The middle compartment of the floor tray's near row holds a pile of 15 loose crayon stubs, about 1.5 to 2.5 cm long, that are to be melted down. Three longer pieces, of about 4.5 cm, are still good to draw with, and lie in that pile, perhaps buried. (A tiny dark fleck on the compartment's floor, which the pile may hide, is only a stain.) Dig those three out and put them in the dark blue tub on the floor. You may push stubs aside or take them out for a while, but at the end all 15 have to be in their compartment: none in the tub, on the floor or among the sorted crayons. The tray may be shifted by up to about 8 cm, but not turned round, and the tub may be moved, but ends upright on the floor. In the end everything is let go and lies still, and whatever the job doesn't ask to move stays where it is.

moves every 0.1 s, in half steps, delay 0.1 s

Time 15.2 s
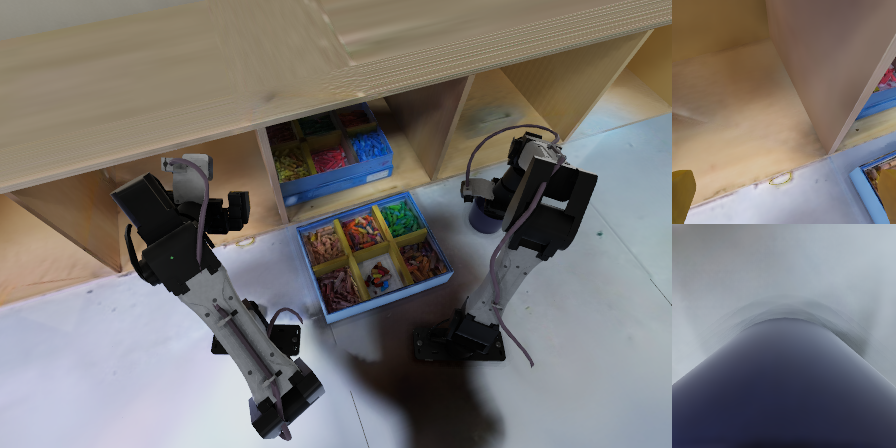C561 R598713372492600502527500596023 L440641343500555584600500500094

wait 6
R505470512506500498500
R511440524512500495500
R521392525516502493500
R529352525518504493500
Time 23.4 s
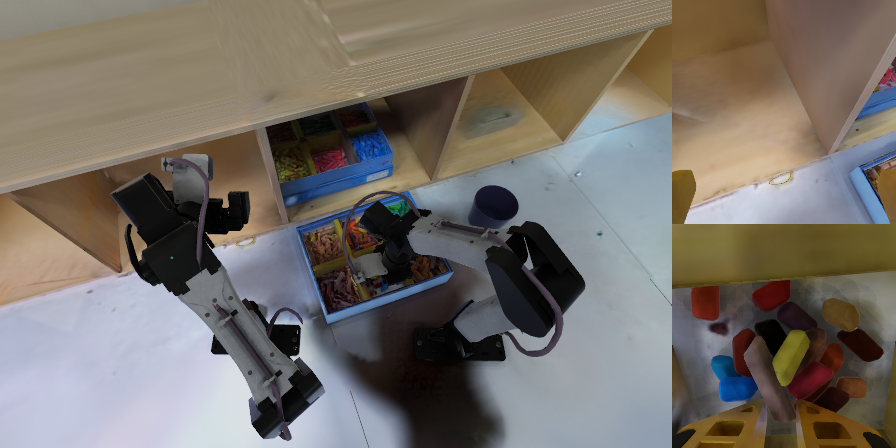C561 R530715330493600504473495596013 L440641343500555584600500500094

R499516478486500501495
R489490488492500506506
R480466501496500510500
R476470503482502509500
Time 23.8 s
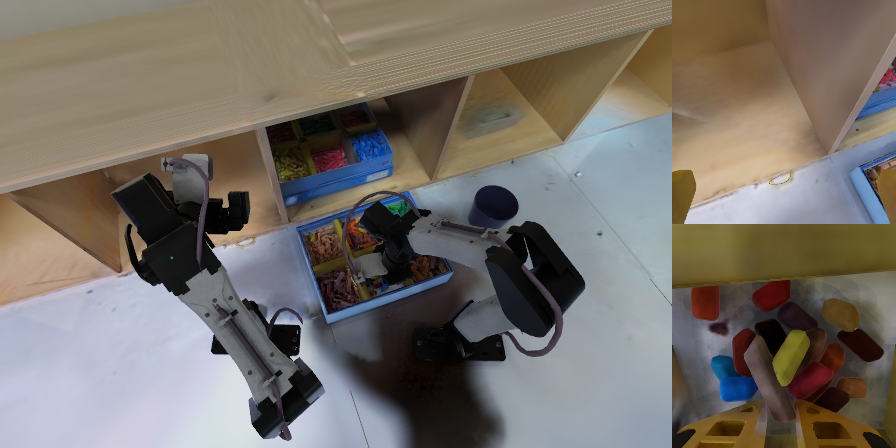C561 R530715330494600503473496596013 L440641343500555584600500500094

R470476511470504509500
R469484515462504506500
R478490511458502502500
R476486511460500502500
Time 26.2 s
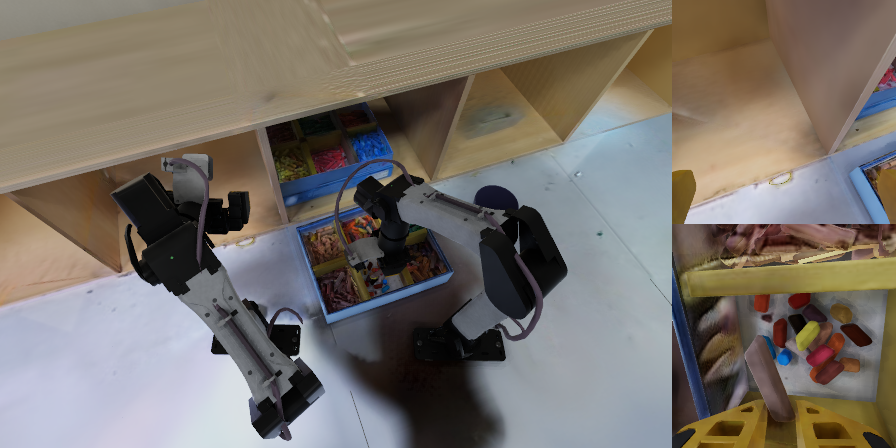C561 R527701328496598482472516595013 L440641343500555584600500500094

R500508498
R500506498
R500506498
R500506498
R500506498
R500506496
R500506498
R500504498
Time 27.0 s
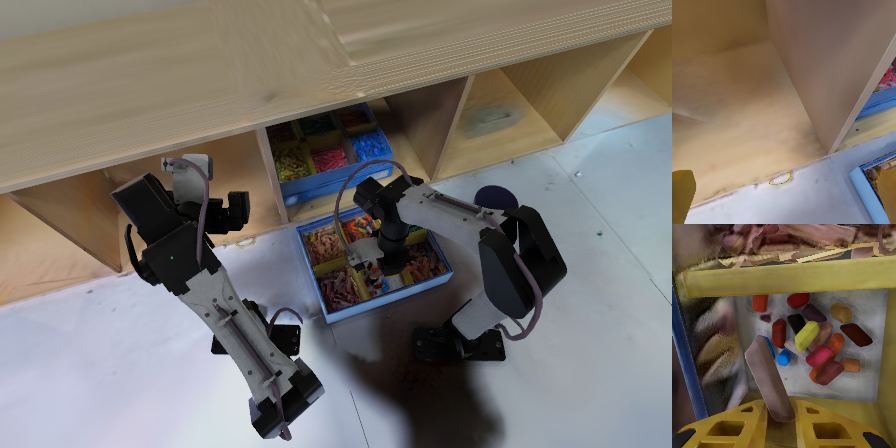C561 R527702328497598482473517595013 L440641343500555584600500500094

R500504498
hold
hold
hold
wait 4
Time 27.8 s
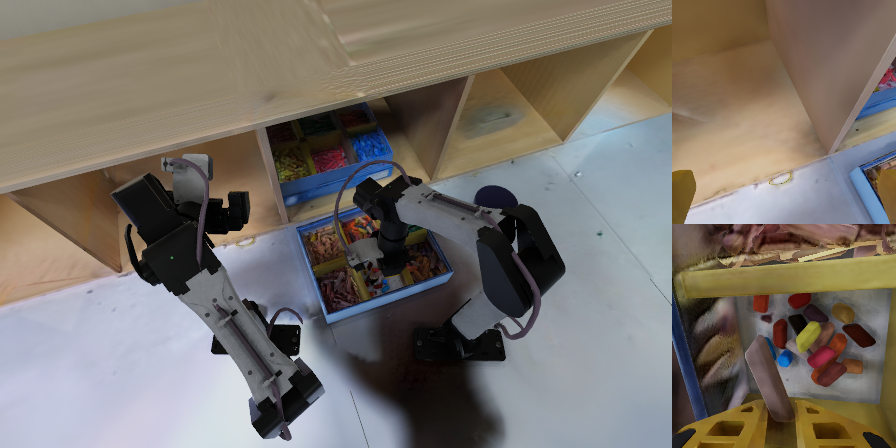C561 R527702328497598481473517595013 L440641343500555584600500500094

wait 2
R521460515502512500500
R541418530506526500500
R551408554514532503500
R547414574526532507500
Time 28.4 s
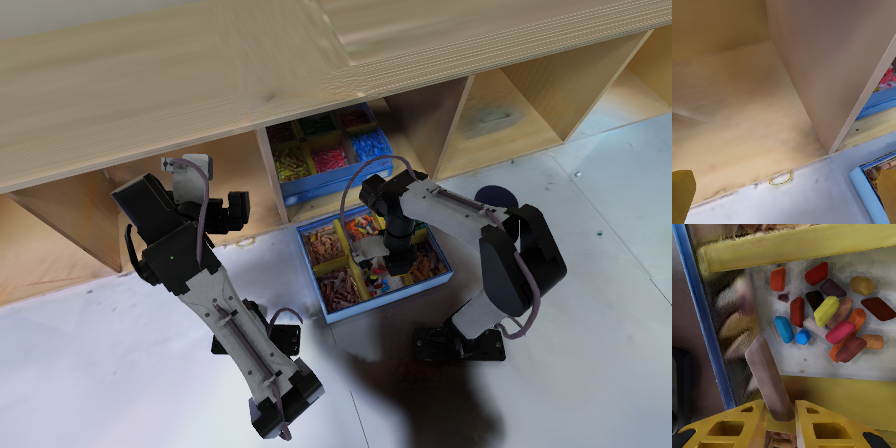C561 R532698328499597477481522596013 L440641343500555584600500500094

R555428568524530505500
R544446550518522501500
R552460546516520499500
R564470545512520497500
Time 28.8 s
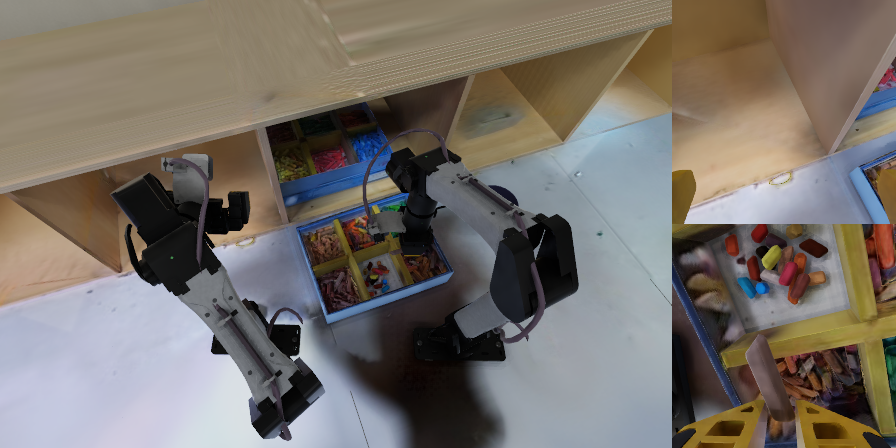C561 R539690336495599484498516599013 L440641343500555584600500500094

R580472550510524496500
R560474541510514496500
R558478543510512496500
R564482549512514495500
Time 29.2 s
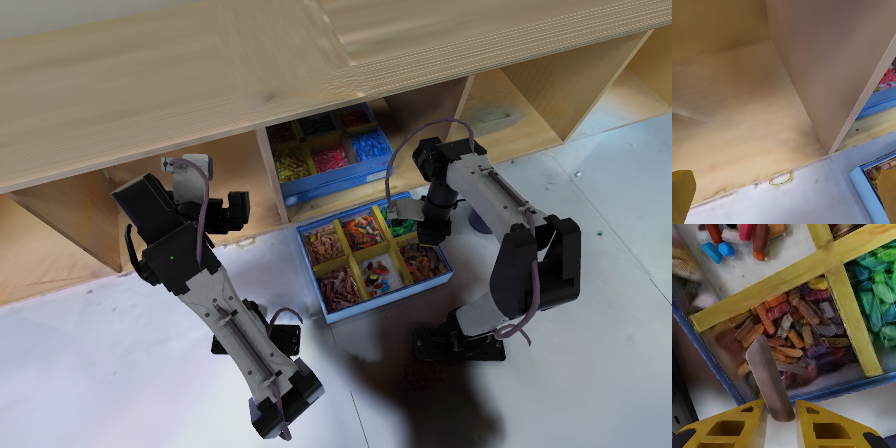C561 R549689342495599487513514598013 L440641343500555584600500500094

R577484560514520495500
R560484549512514495500
R562484549512514495500
R571482553512516495500
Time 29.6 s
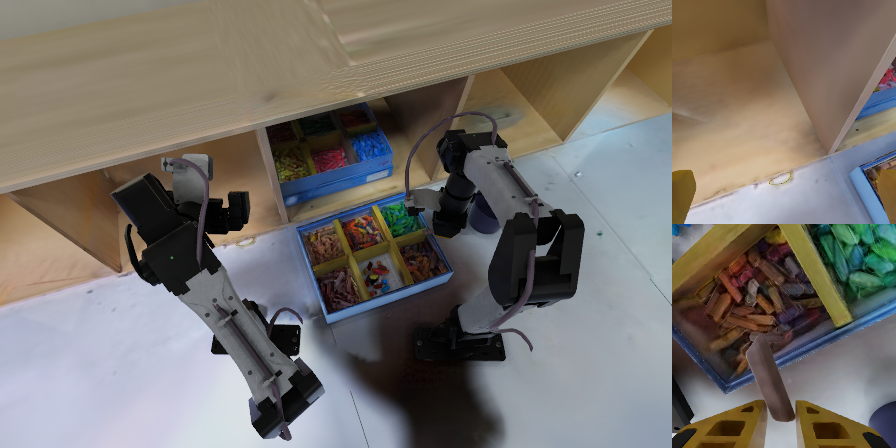C561 R559689347495599488525513596013 L440641343500555584600500500094

R583482558514520493500
R562482545512512493500
R564482545512512493500
R572482551512516493500
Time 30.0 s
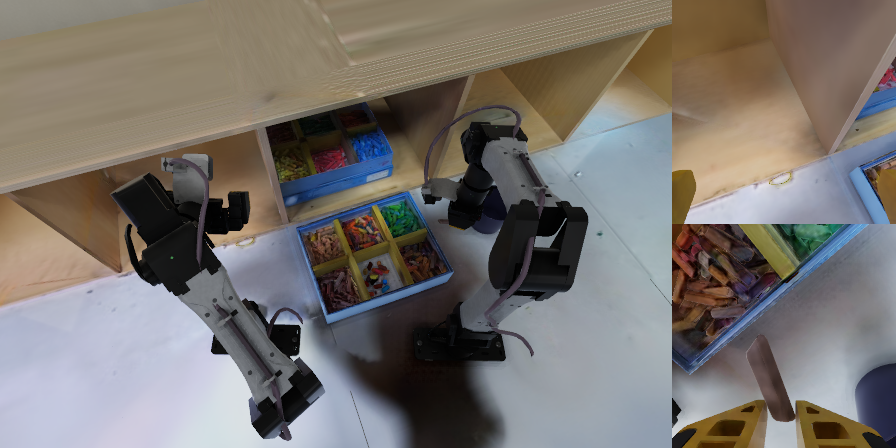C561 R568689353495599491536510593013 L440641343500555584600500500094

R587482556512522493500
R566484543510514494500
R566482543510514494500
R574482547510518494500
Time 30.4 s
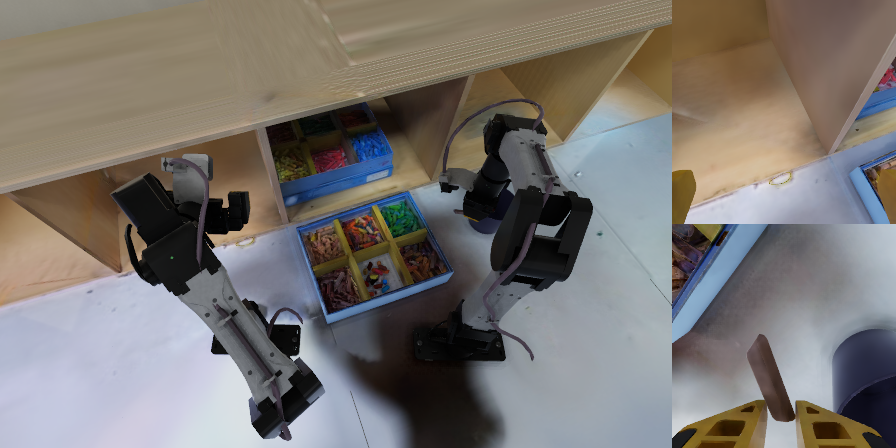C561 R578689359496600493547508588013 L440641343500555584600500500094

R589482552512524491500
R568484539510516492500
R568486539510518492500
R576486545510524492500
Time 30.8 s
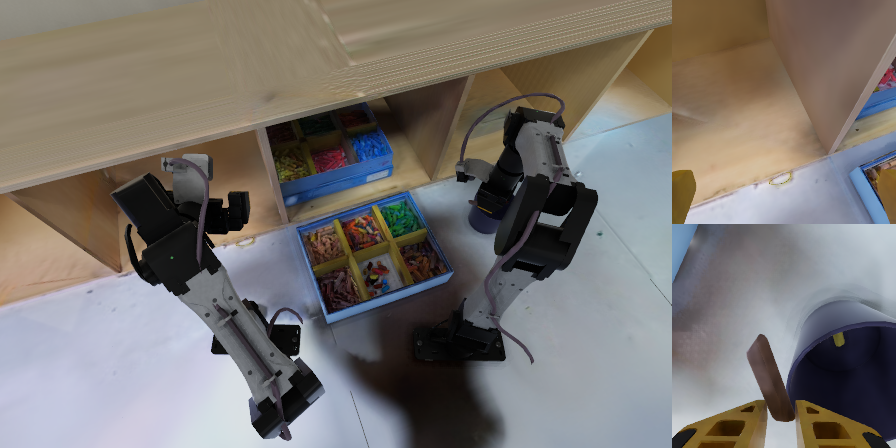C561 R588689364497600496555505583013 L440641343500555584600500500094

R590490550510530492500
R574518535506526492500
R553544520502520494500
R532548507500516496500
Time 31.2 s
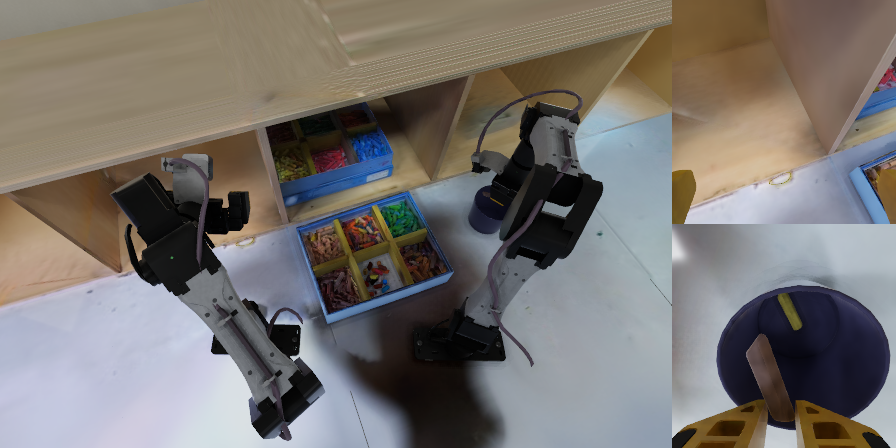C561 R598691371499600500565501576013 L440641343500555584600500500094

R514560495496510498500
R504560494496508498500
R498556494496506498500
R498538492
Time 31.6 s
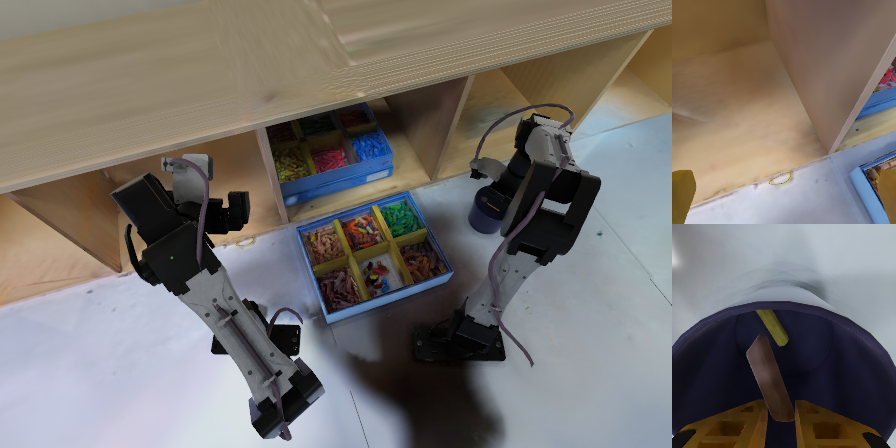C561 R599701372499600500569500573013 L440641343500555584600500500094

R502532494
R502528498
R502528496
R500526494
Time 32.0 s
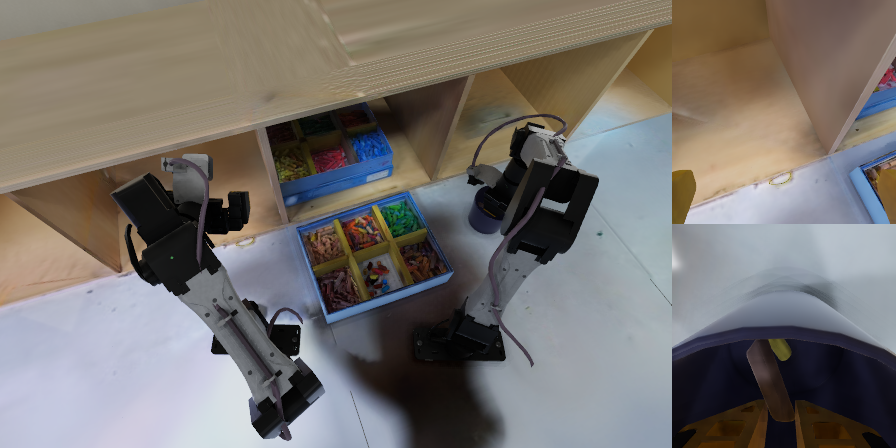C561 R599707372499600500570501571013 L440641343500555584600500500094

R502522496
R502520498498502498500
R502520498
R500520498
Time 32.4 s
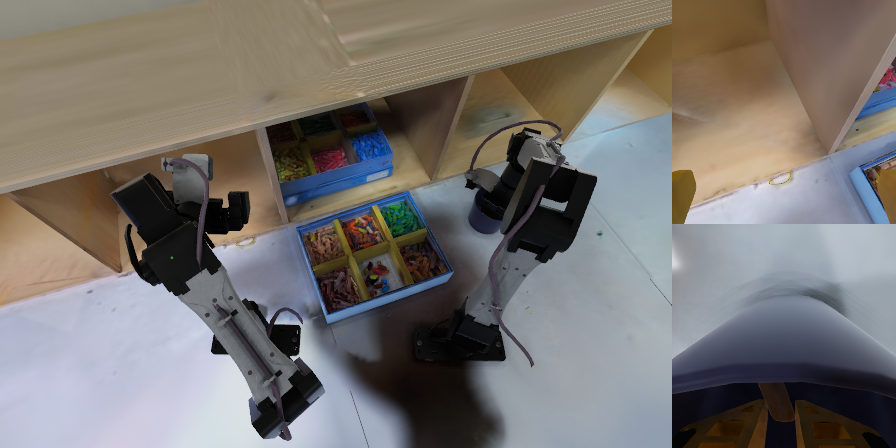C561 R599710371499600500571501571013 L440641343500555584600500500094

R500516498
R500510498498502498514
R502506498498500496511
R504504500498500496505
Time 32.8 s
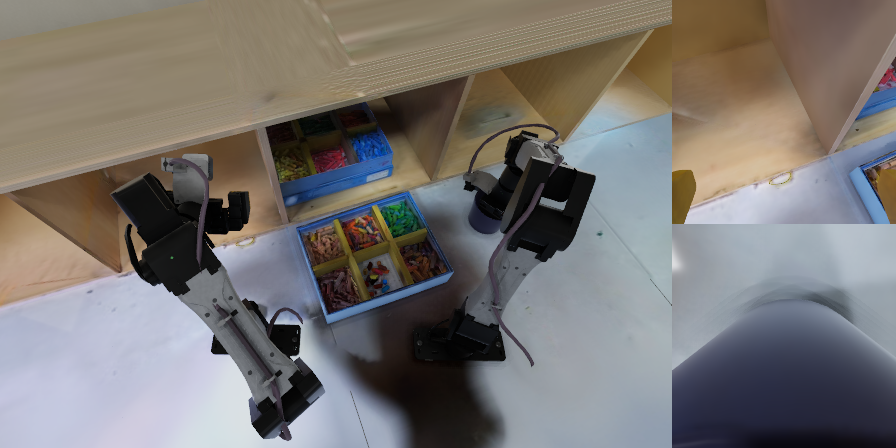C561 R598712371499600499571501570021 L440641343500555584600500500094

R504504498
R504502498
R504502498
R504502500
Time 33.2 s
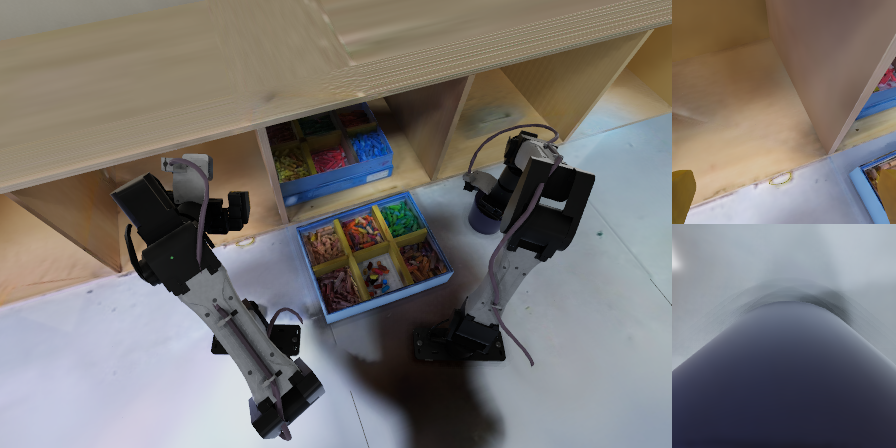C561 R598712371499600499571501570024 L440641343500555584600500500094

R504502498
R504502498
R504502498
R504502500
R504502498
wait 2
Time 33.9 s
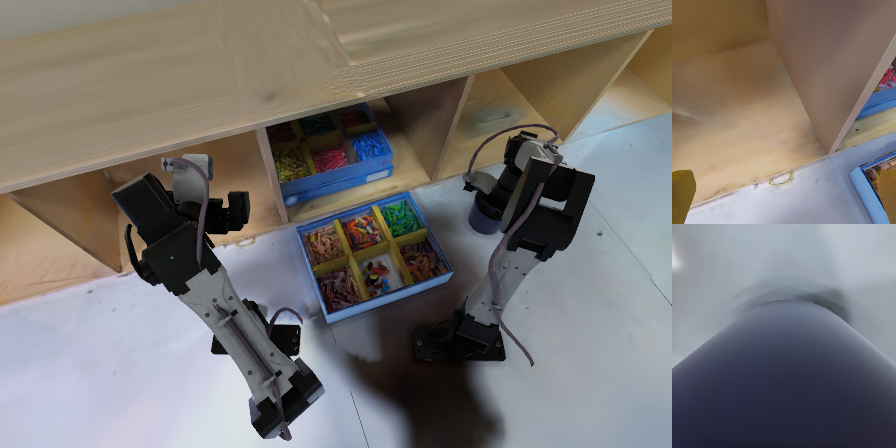C561 R598712371500600499571501570024 L440641343500555584600500500094

R507472512506500496500
R511440524512500493500
R509394528516500493500
R509350532518500493500
R489356517520496491495
R470382499520494491495
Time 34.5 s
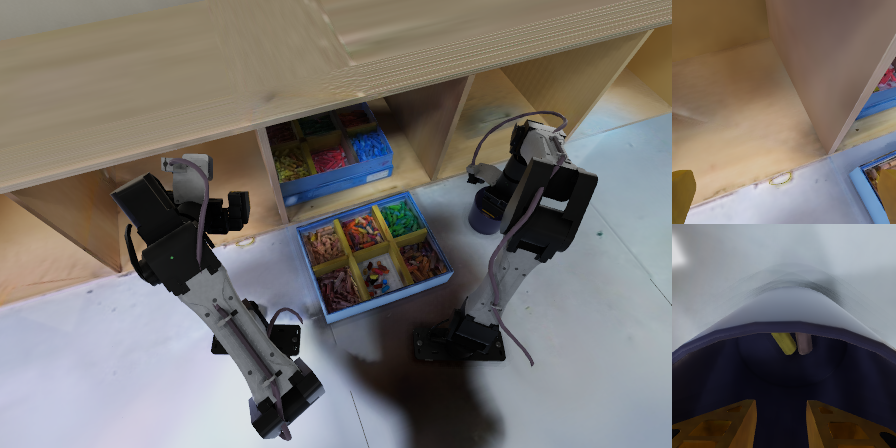C561 R598702372500600498571502570023 L440641343500555584600500500094

R451410476514492495492
R442442469512490495492
R434466459512490493493
R426482455512488493495
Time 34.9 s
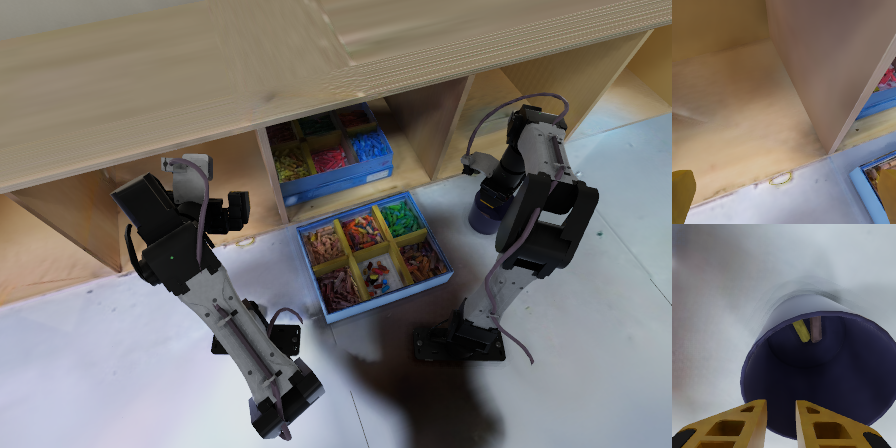C561 R590691368502600503567497575012 L440641343500555584600500500094

R449482470512492495495
R451482470512494495495
R444484469514492493500
R430486461516488493500
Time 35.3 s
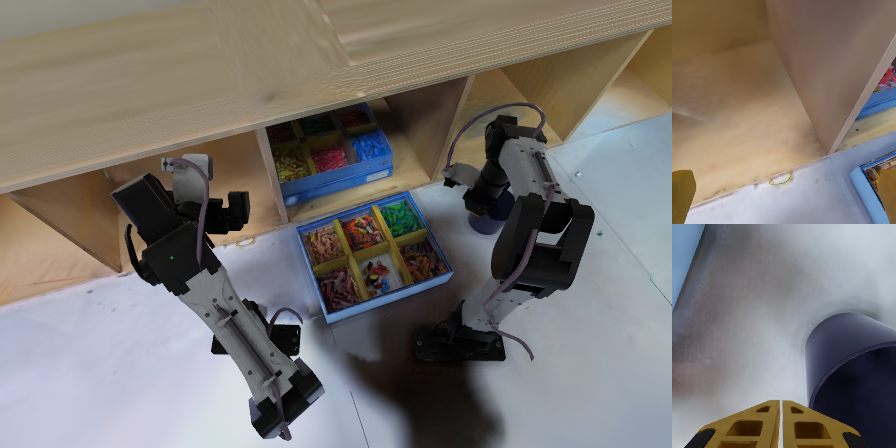C561 R579691362503600506561494579000 L440641343500555584600500500094

R451482474514494495500
R453484474514496495500
R445490473514494495500
R432490463516490495500
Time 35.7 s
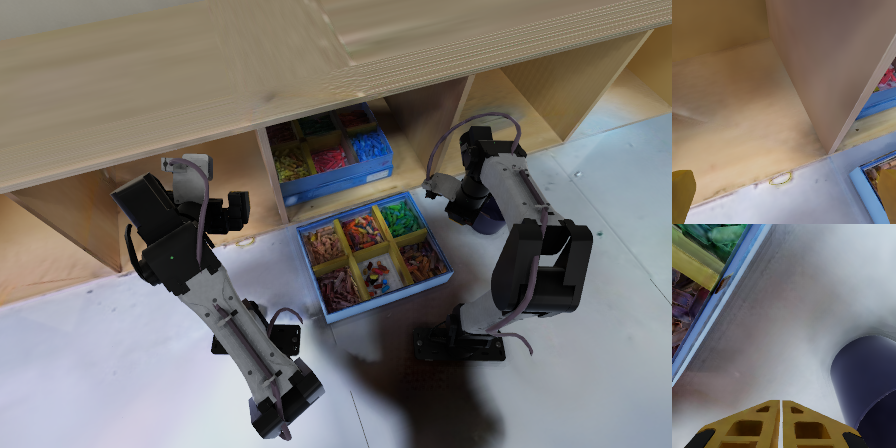C561 R568691356505599510554489583000 L440641343500555584600500500094

R453486474514496495500
R455488474514498495500
R449490472514496495500
R434490465516492495500
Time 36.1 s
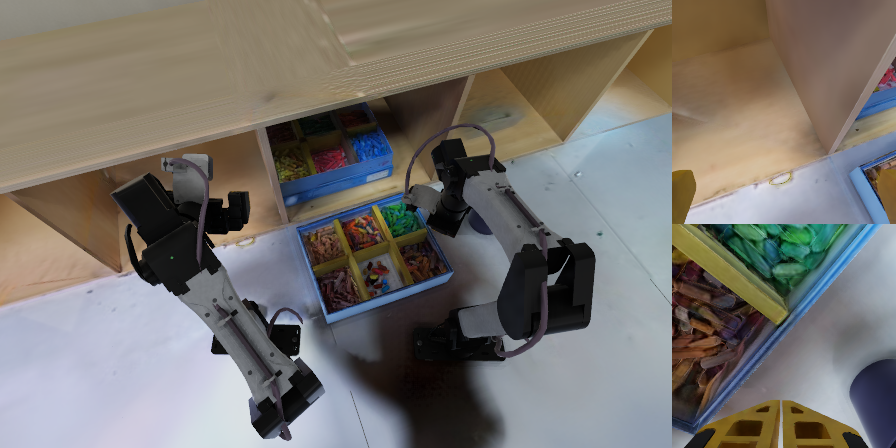C561 R558692351506599515548484587000 L440641343500555584600500500094

R455488478514498497500
R455488478514500497500
R449490474514498497500
R434490467516494497500
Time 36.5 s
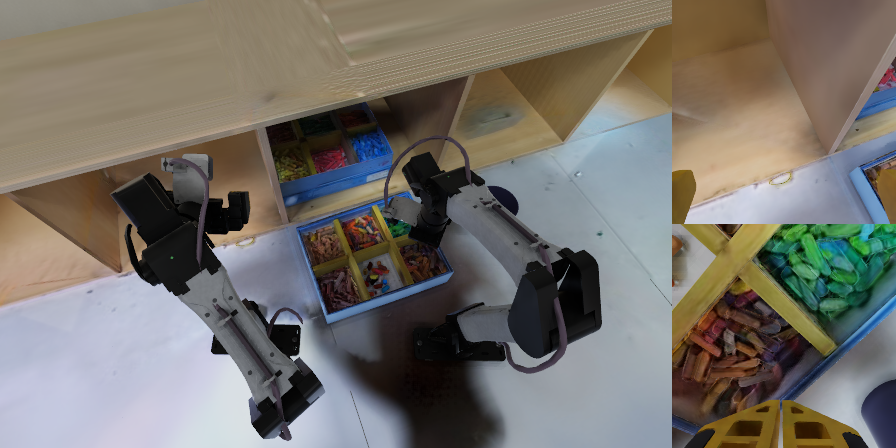C561 R547692345507598519541480589000 L440641343500555584600500500094

R457490480516500499500
R457496482516500497500
R451504478514496495500
R441508475514494495500
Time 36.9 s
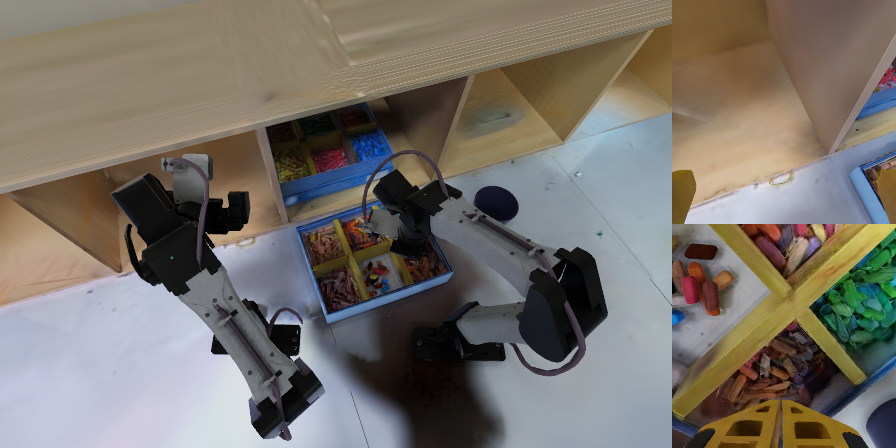C561 R537693340507597524533475591000 L440641343500555584600500500094

R457510482512498495500
R476522495512500495500
R486528507512500495500
R492530508510498496500
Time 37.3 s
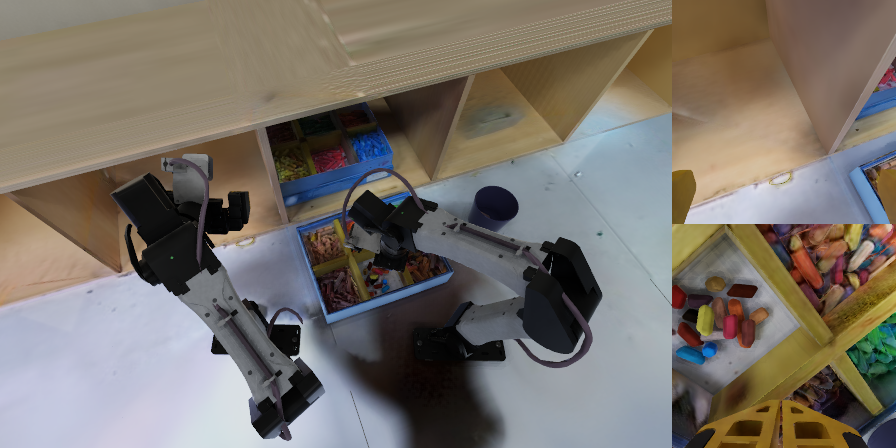C561 R529697337507596529528470591000 L440641343500555584600500500094

R496526508508496496500
R498520506508496498500
R498514506506496498500
R498512504506496498500
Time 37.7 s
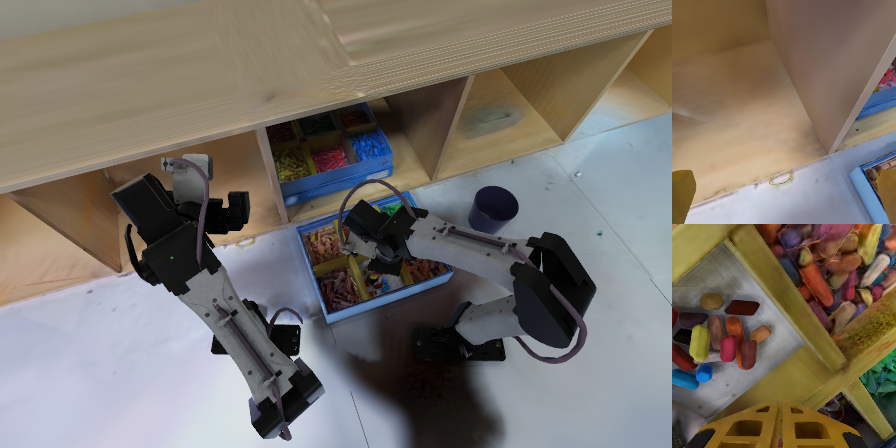C561 R527702337507595532526468591000 L440641343500555584600500500094

R496512506506496498500
R496512506506494496500
R498512506506494496500
R500506504506496496500
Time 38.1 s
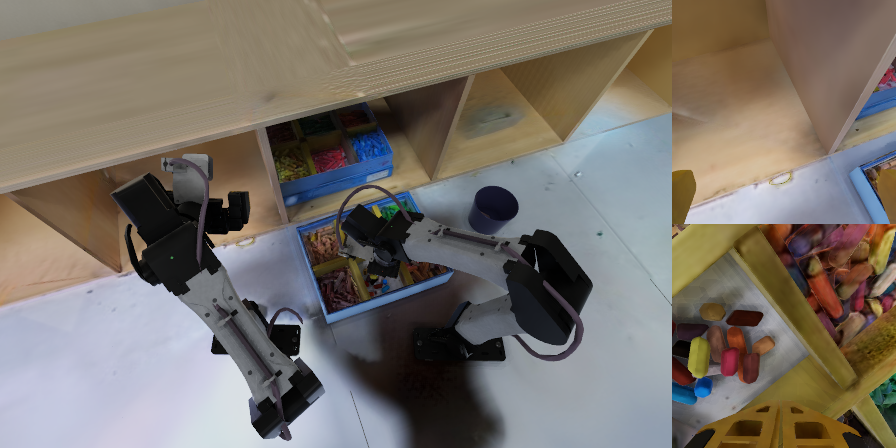C561 R526705337507594533525466591000 L440641343500555584600500500094

R502500504504496498500
R500496506
R500494506
R500494506
R502494506
R502494506
R500494506
R500494506
R500494506
R502494506
R502494506
R500494506
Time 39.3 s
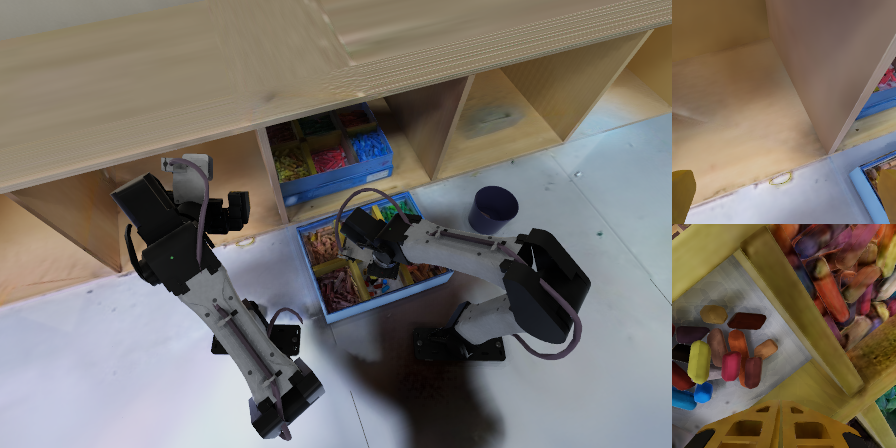C561 R526706337507594534524466591000 L440641343500555584600500500094

R500494506
R502494506
R500494506
R502494506
R500494506
R500494506
R502494506
R500494506
R500494506
R500494506
R502494506
R500494506
R502516510500498502500
R503536514496498504500
R506546506494498502500
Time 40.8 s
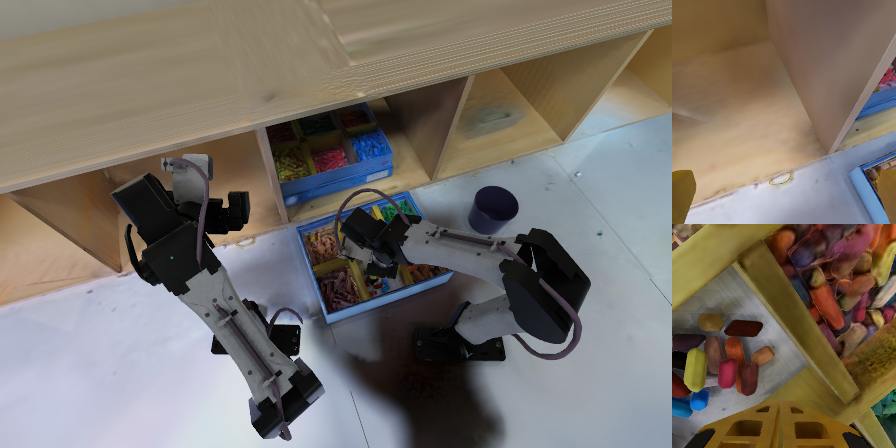C561 R525707339506593535523464591000 L440641343500555584600500500094

R510544500492498498500
R506530496
R504524498
R504518498
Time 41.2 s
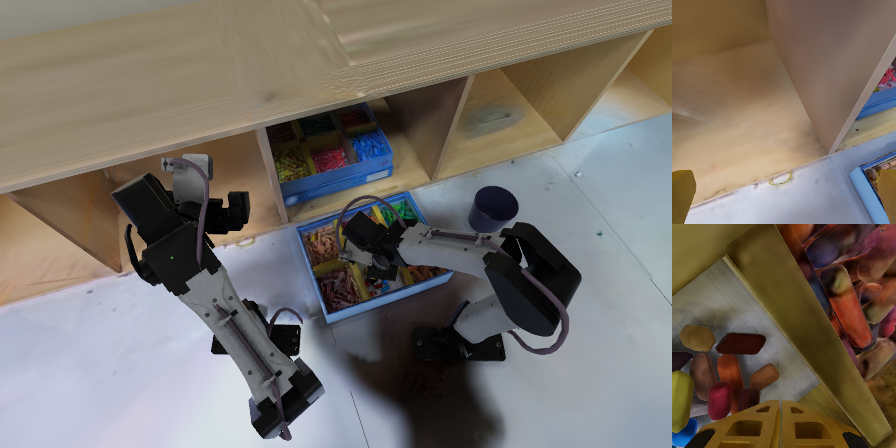C561 R526713339506594534522465591000 L440641343500555584600500500094

R504514498
R492502500490508508500
R478492503485514517500
R476490499479520521500
